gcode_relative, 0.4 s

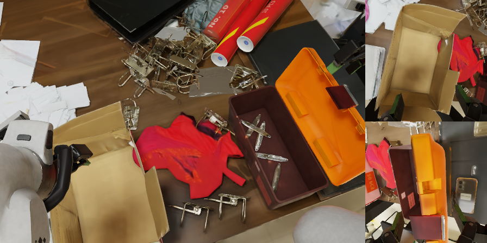R 441 -586 315, 0 44 -90, 3 -90 -44, 84. L 360 137 381, 29 -14 -95, 35 -90 24, 88. Camera 73 -13 1049, 44 -15 -89, -33 -94 0

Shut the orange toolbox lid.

T1 G91 G1 X-2.9 Y-5.7 Z-9.1 A1.1 B0.7 C-1.5 S84.7
T2 G91 G1 X0.0 Y0.0 Z0.0 A0.0 B0.0 C0.0 S87.2
